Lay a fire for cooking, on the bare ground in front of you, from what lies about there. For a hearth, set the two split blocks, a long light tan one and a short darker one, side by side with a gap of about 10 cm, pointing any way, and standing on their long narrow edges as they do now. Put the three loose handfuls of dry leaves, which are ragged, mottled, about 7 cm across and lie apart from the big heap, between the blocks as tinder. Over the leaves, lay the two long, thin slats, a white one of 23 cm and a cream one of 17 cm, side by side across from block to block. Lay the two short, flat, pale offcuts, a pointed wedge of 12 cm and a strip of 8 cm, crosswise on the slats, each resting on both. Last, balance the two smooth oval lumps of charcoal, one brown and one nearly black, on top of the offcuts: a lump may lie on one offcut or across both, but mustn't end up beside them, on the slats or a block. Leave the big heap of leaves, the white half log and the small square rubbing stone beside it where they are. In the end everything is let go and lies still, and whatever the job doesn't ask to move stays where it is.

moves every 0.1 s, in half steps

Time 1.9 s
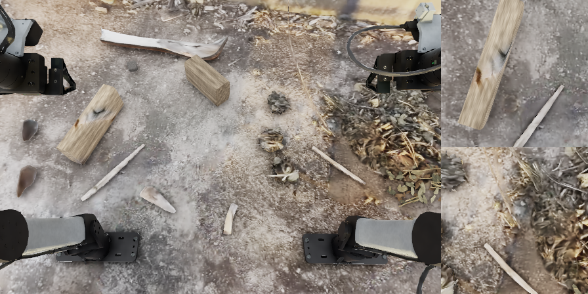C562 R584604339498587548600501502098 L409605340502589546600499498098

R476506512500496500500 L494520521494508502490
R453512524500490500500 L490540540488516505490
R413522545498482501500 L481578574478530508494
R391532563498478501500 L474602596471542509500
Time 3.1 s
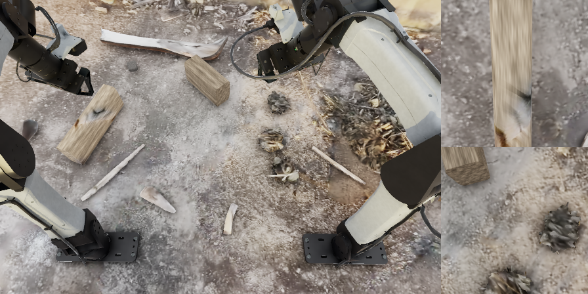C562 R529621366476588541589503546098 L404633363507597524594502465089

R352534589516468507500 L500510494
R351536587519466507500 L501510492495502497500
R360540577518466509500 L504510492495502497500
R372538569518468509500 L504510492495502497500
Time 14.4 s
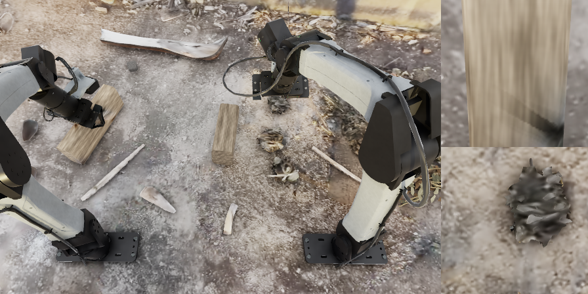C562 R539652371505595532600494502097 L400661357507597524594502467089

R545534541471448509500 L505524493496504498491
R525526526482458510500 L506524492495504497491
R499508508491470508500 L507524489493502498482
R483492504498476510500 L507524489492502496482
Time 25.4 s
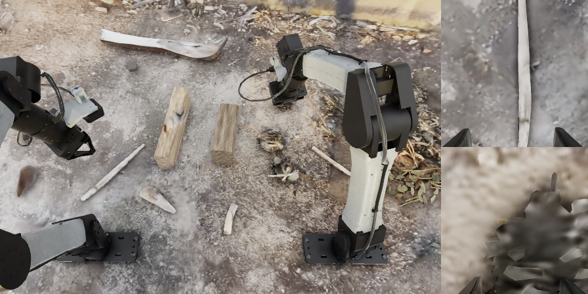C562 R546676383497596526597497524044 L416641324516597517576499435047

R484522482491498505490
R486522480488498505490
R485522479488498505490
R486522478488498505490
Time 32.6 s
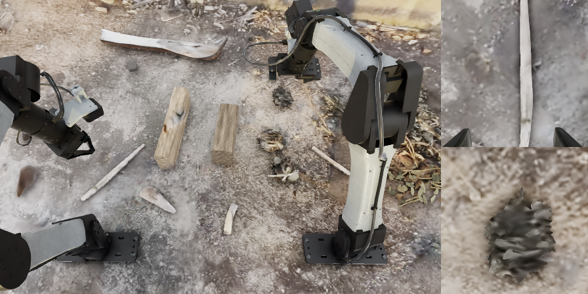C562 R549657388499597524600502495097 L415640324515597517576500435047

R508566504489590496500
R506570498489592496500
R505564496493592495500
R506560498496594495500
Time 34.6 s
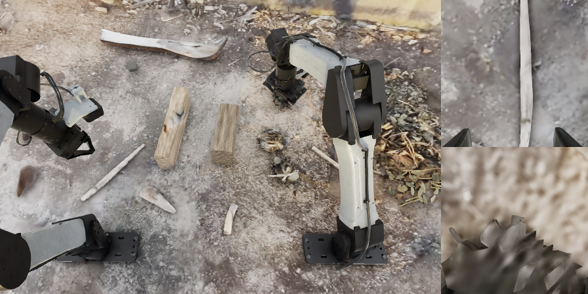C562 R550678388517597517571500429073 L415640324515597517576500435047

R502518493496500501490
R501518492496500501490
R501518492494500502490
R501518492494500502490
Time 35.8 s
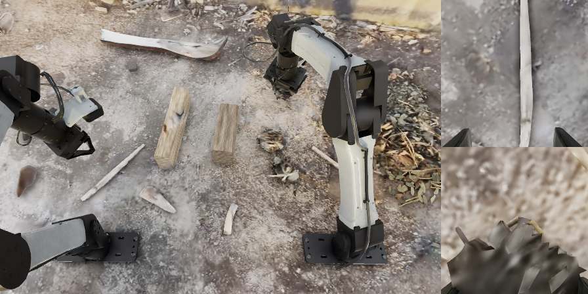C562 R547666390513598517585498447066 L415640324515597517576500435047

R390382439484372506500
R370386430487362506500
R360402425494360508500
R360408428501360510500
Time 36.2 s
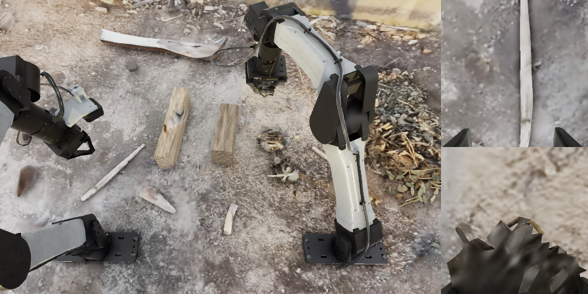C562 R526656382501599514600498509066 L415640324515597517576500435047

R360426428506362510500
R359428433512362511500
R355434437520362514500
R350440441524362516500
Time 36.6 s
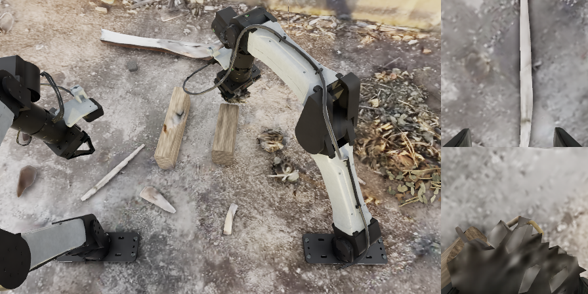C562 R504653371490599513572498569066 L415640324515597517576500435047

R360456446527372516500
R369464454530382517500
R395472469524412516500
R418480478517438514500
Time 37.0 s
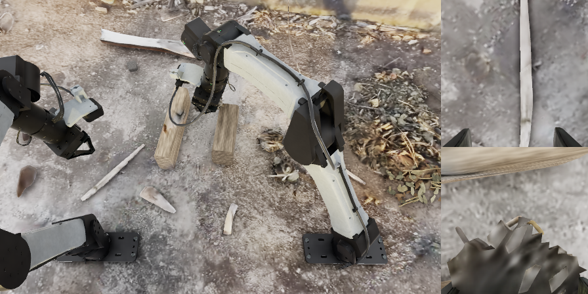C562 R486652364479597514528492596066 L415640324515597517576500435047

R450480490510464512500
R470480499506478510500
R483478501503488510500
R486476502503490510500
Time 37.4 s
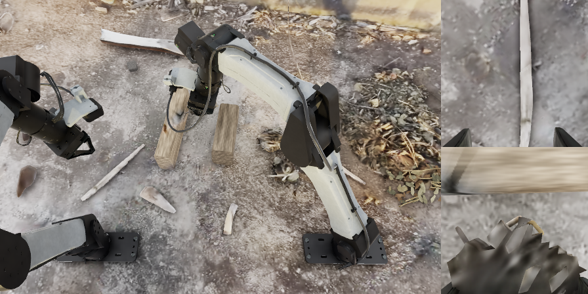C562 R483653363478596514518490598066 L415640324515597517576500435047

R486474502502492512500
R487476500502494512500
R489478499501496510500
R492482499501498507500
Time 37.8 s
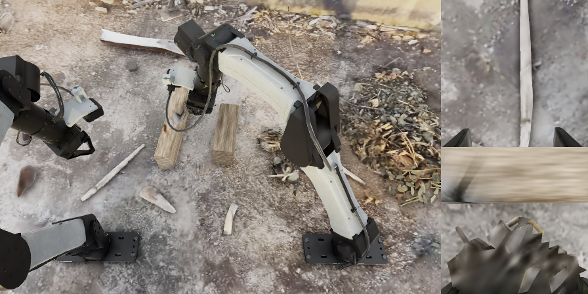C562 R481652363474596514516490598066 L415640324515597517576500435047

R497484500
R498486501
R502488499
R502490499
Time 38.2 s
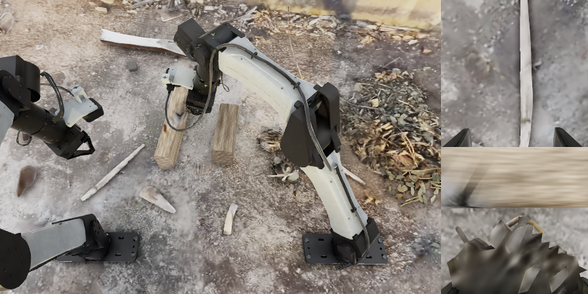C562 R480651363473595513515491598066 L415640324515597517576500435047

R503490500
R503490500
R502490499
R502490499
R502492499
R503494500
hold
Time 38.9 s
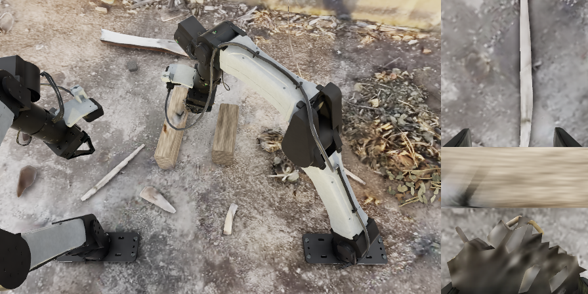C562 R480649363472595514515490598066 L415640324515597517576500435047

R503504500
R500506500
R502506499
R502506499
R503506500
R501504502
hold
R506518513502500496500
R511534525503500495500
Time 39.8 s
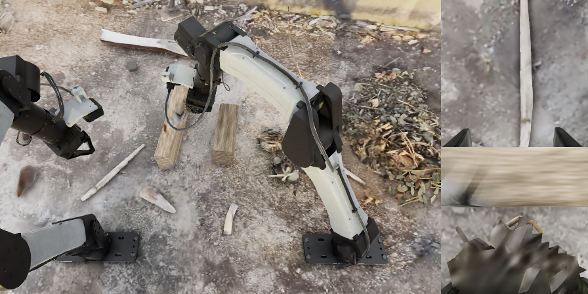C562 R480649363472595514515490598066 L415640324515597517576500435047

R509560523499500490500
R510586521496500485500
R507606515491500484500
R505626509489500483500
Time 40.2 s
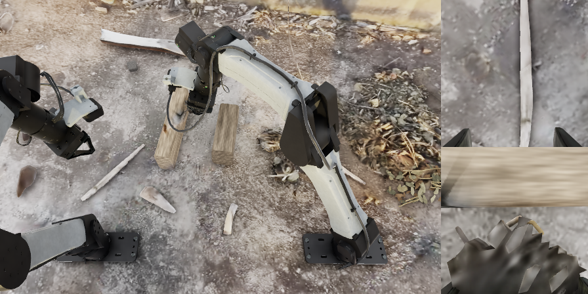C562 R481656365475596514516489598066 L415640324515597517576500435047

R507622505487498485500
R507608505490498488500
R504586507492498491500
R502574506494500492500
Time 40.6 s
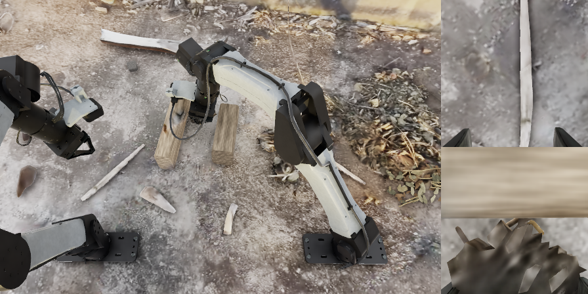C562 R481667365479597510515493599066 L415640324515597517576500435047

R504560505494500492500
R505550503494500492500
R507544502495500494500
R507538502496500493500
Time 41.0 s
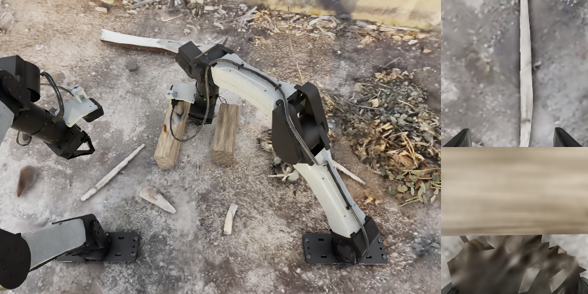C562 R481669365480597510515493599066 L415640324515597517576500435047

R507536502496500493500
R508536501496500493500
R506532500496500495500
R506522500
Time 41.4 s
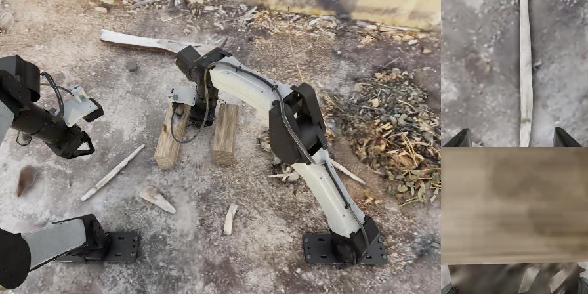C562 R482673365482598508515494599066 L415640324515597517576500435047

R504508502
R503504503
R503502500
hold
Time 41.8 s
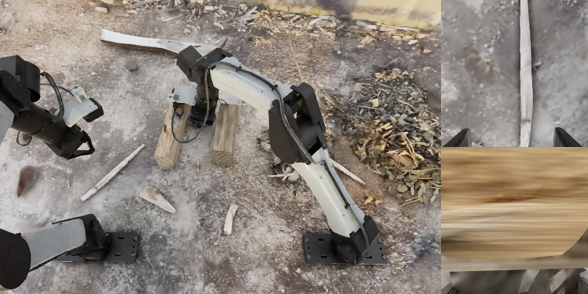C562 R482674366482598508515494599066 L415640324515597517576500435047

hold
hold
hold
hold
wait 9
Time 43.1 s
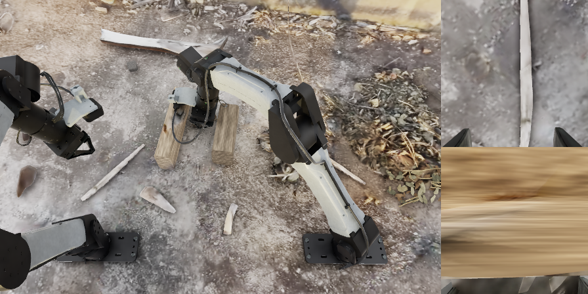C562 R482674365482598508515495599066 L415640324515597517576500435047

R500496500500500500514
R499496498500500500514
R499496498500500500510
R500496500
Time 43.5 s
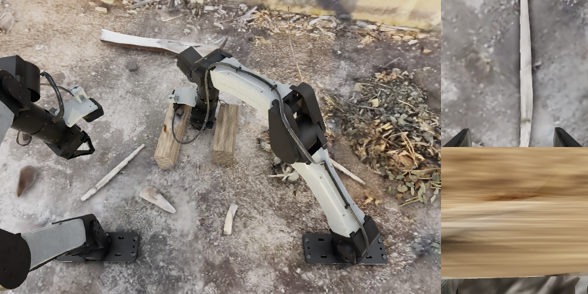C562 R482674365482598508515495599079 L415640324515597517576500435047

R500498500
R499496498
R497474500503500503500
R498452501507500505500
R498428501509500508500
R497404503512500511500
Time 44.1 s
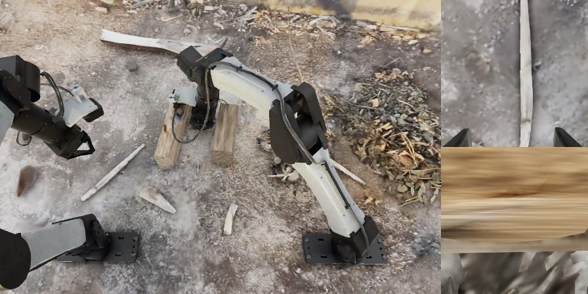C562 R483672365482598508515494599079 L415640324515597517576500435047

R495382504514500514500
R495372504516500515500
R524380479512512514500
R556392455506524510500
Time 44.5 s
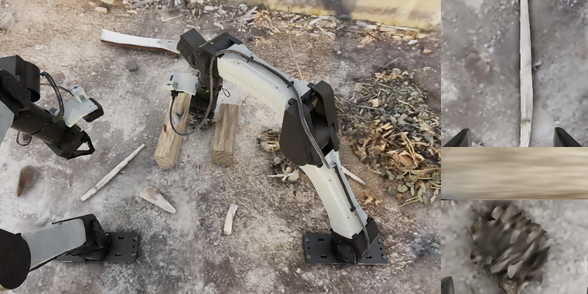C562 R484658363477596513517490598079 L415640324515597517576500435047

R596424424498542507514
R612448418499554508514
R622476415498562507512
R620492419499566508505
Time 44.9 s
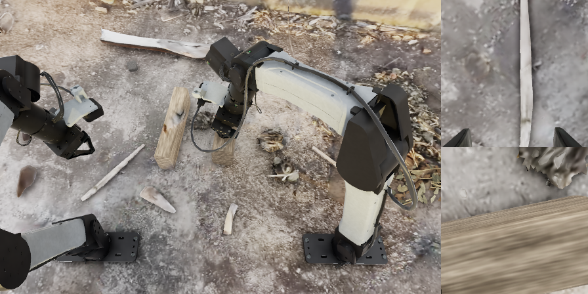C562 R504651345482598512538496592096 L415640324515597517576500435047

R617498424501568510500
R617502424502570509500
R618504423502570509500
R619508420502570509500
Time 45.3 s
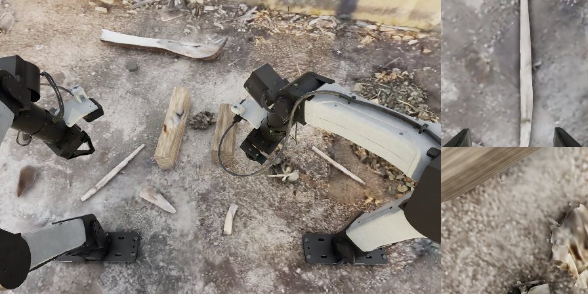C562 R525653329485598515565499576097 L415640324515597517576500435047

R611514424501564507500
R602520432501560504500
R578520450500544503500
R561520461500532500500
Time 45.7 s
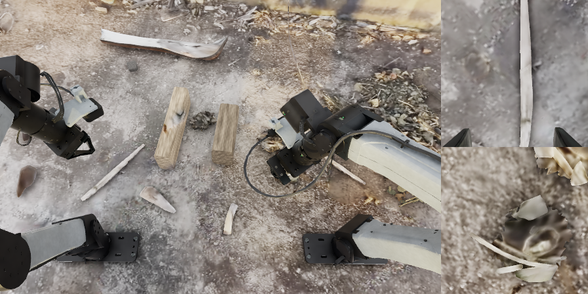C562 R541656317487597518582501557097 L415640324515597517576500435047

R536512480500520500500
R519508492502512499500
R508504501502508499500
R507504502
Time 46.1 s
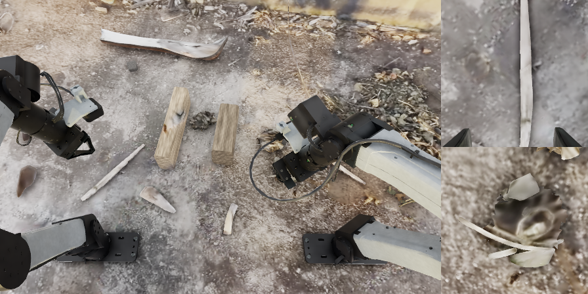C562 R544656315487597518585501553097 L415640324515597517576500435047

R505502503
R505502503
R505502503
R504502502
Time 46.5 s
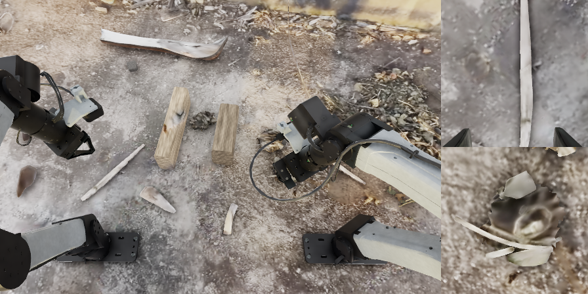C562 R544657315488598518586501551097 L415640324515597517576500435047

hold
hold
R498498504
R497498503
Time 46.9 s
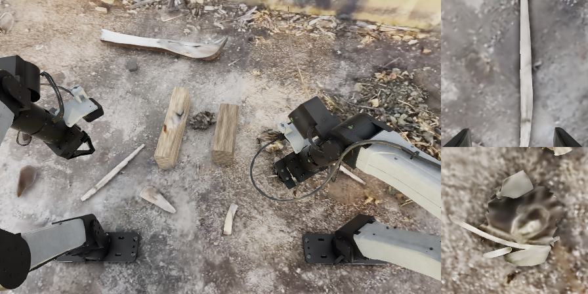C562 R545657315489598519586500550097 L415640324515597517576500435047

hold
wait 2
R493512511500510500500
R490524522500522500500
R486550527499538498500
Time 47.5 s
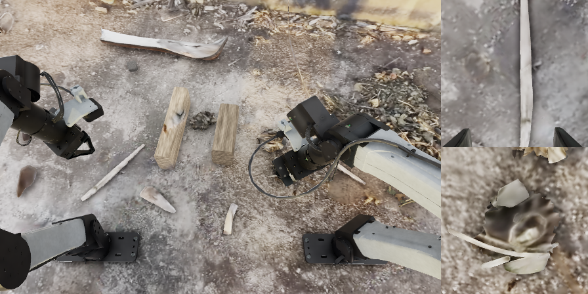C562 R544659317490597520590500545097 L415640324515597517576500435047

R489572527497550500500
R490582519500540500500
R492584515504526502500
R489566515505512503500
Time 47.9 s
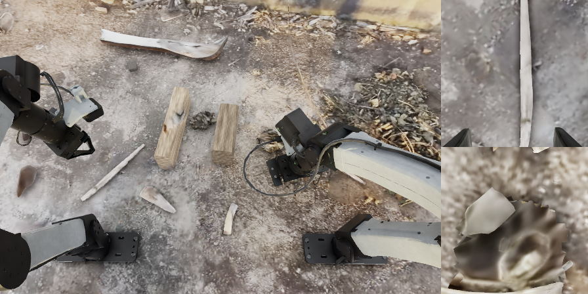C562 R544672318495598518596499528097 L415640324515597517576500435047

R489550515505506503500
R486532517507502505500
R489528512505500503500
R494520508
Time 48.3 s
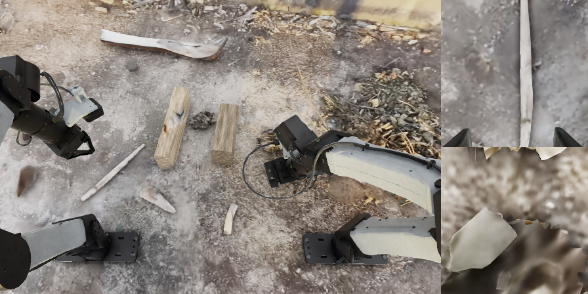C562 R543677319494598521597501526097 L415640324515597517576500435047

R495512504
R496508501499500498495
R500510497497500497495
R499510496497498497490
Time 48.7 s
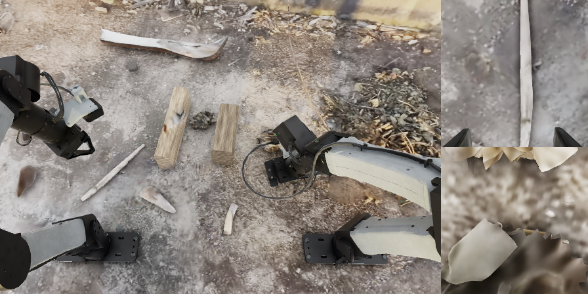C562 R543678320494597523597500525091 L415640324515597517576500435047

R499508496497498497490
R498508494497498500490
R501508492496498498490
R502508490496498498490
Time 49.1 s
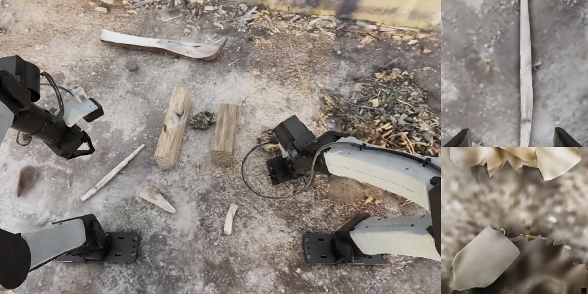C562 R542678321493597524597500526076 L415640324515597517576500435047

R502508490496498498490
R504508489496500498490
R504508489495500497490
R505508488493500498490
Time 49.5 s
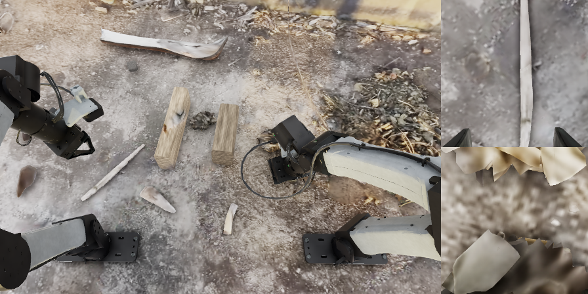C562 R542678321493597524597500526062 L415640324515597517576500435047

R507508486493500498490
R508508488493500498490
R508508488495500497490
R508508488495500497490
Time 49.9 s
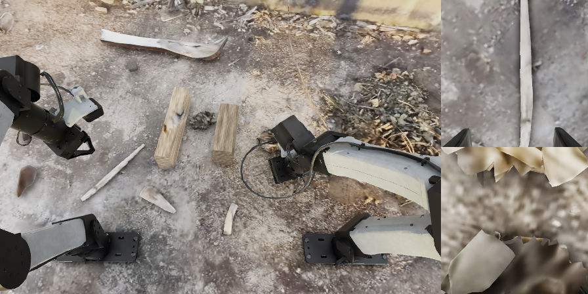C562 R542678321493597524597500526058 L415640324515597517576500435047

R508508488493500498495
R507486486493500498495
R507462486493498498495
R496422493493484495505
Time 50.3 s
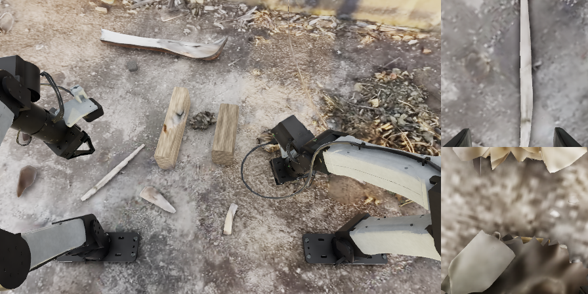C562 R543677320495598520596499527058 L415640324515597517576500435047

R483384501495470497500
R442358521500448500500
R415358520496432498500
R389388518492420494500
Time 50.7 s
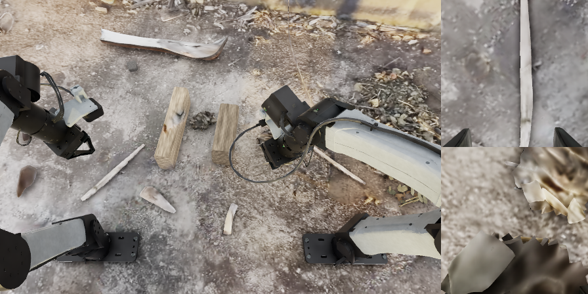C562 R532656326490597521588499548058 L415640324515597517576500435047

R376418518489416491500
R368444520491416492500
R362452526492416496500
R356464531494416500500
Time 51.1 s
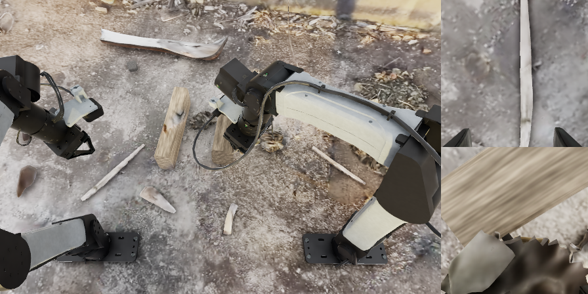C562 R508649332487599511561499579058 L415640324515597517576500435047

R351472532497414503500
R365488526498420504500
R379496521498426504500
R414498513497444503500
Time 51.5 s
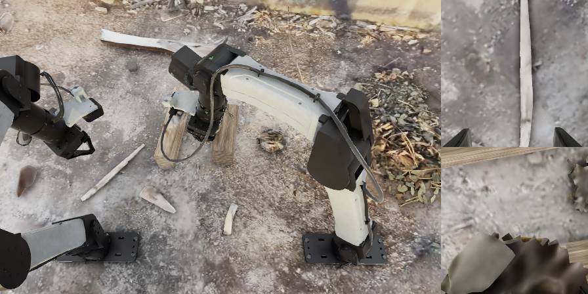C562 R484650340483598506529500596058 L415640324515597517576500435047

R437496506497460503500
R472492495497476503500
R491484489497486503500
R499480490497490503500
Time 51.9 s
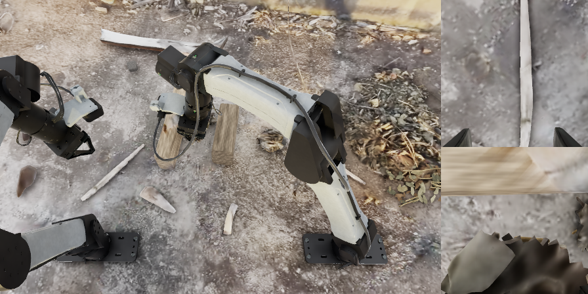C562 R479652340483599502518501598058 L415640324515597517576500435047

R498480494500494503500
R496480495501494504500
R495482497500496506500
R495482497500496506500
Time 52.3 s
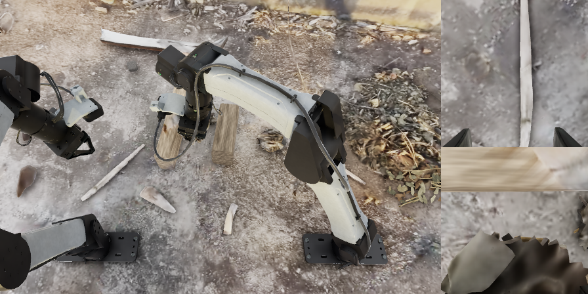C562 R479651340483599502516501599058 L415640324515597517576500435047

R496484498
R497488500
R500492500
R501492502
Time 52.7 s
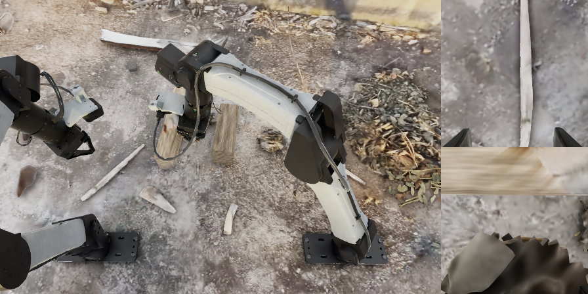C562 R478650340482598501515502599058 L415640324515597517576500435047

R501492502
R501494502
R501494502
R501494502
R501494502
R501494502
R501494502
R501494502
R500494500
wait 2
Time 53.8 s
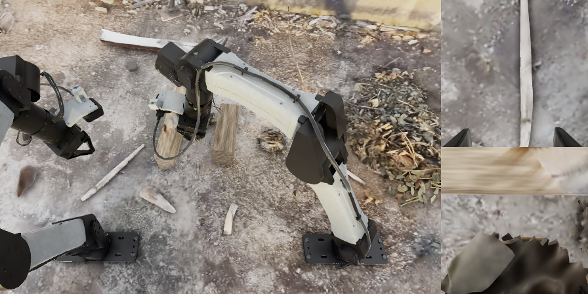C562 R478649340481598501515501599058 L415640324515597517576500435047

hold
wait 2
R500530503
R500556506
R498584504
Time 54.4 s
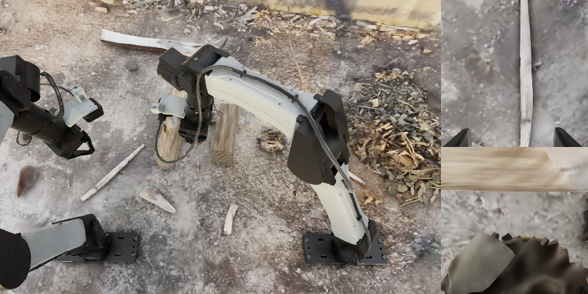C562 R479654339483598500515503599058 L415640324515597517576500435047

R491592508
R486588512504500505500
R483580514506500508500
R483564514506500508500
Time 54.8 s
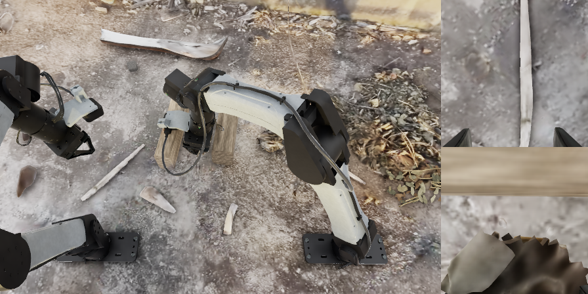C562 R480668338484599499515503599058 L415640324515597517576500435047

R485554513505500506500
R485532513504500505500
R489522509
R495522504
